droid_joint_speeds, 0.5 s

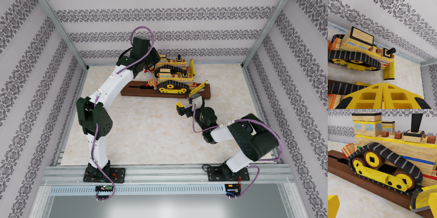R joints 28 94 21 68 3 0, 358 -117 131, 89 44 -10, 44 -90 1, 93. L joints -23 117 116 -29 2 -48, 531 41 275, 76 -40 -52, 4 -77 64, 0. Camera -102 2 848, 49 1 -87, -1 -100 -1

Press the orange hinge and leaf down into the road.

[0.00, 0.00, 0.00, 0.00, 0.00, 0.00, 0.00, 0.00, 0.04, -0.01, 0.00, 0.01, -0.01, 1.00]
